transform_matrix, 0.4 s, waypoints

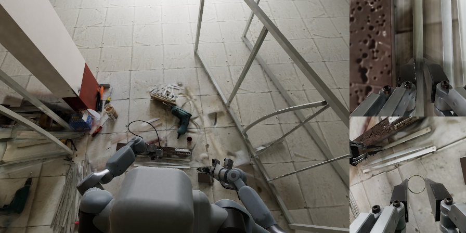R 268 -181 179, 25 56 -79, -18 -78 -61, 23. L 375 78 12, -1 -45 -89, -100 3 0, 11. Camera 22 -42 1428, 44 3 -90, 5 -100 0
right matrix: 0.952 -0.178 0.249 0.268 -0.291 -0.775 0.561 -0.181 0.093 -0.606 -0.790 0.179; gripper: 0.023
left matrix: -0.027 -1.000 -0.012 0.375 -0.891 0.029 -0.453 0.078 0.453 -0.001 -0.891 0.012; gripper: 0.011

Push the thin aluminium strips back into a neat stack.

right matrix: 0.952 -0.178 0.249 0.269 -0.291 -0.775 0.560 -0.181 0.094 -0.606 -0.790 0.179; gripper: 0.021
left matrix: -0.030 -1.000 -0.007 0.359 -0.892 0.030 -0.451 0.080 0.451 -0.007 -0.892 0.020; gripper: 0.000
